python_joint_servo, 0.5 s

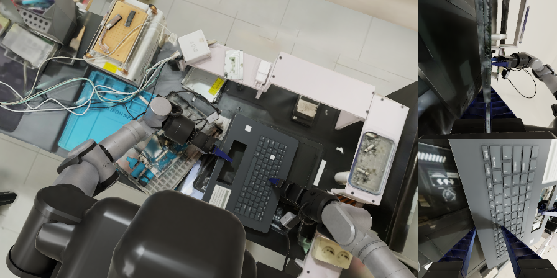R joints -30 -84 68 -109 75 -25 -74, 249 -242 45, 6 51 -86, 11 85 51, 60. L joints -28 19 -30 -56 113 72 114, 270 -63 76, -12 -97 -20, -2 -20 98, 8. Camera 180 -25 1123, 12 5 -99, 35 -94 0
right.servo_j([-0.515, -1.471, 1.182, -1.902, 1.313, -0.433, -1.291])
right.gripper.move(0.060)
left.servo_j([-0.484, 0.334, -0.530, -0.977, 1.974, 1.259, 1.982])
left.gripper.move(0.008)

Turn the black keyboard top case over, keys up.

right.servo_j([-0.519, -1.483, 1.197, -1.906, 1.330, -0.419, -1.283])
right.gripper.move(0.061)
left.servo_j([-0.496, 0.361, -0.601, -1.008, 2.004, 1.197, 1.960])
left.gripper.move(0.000)
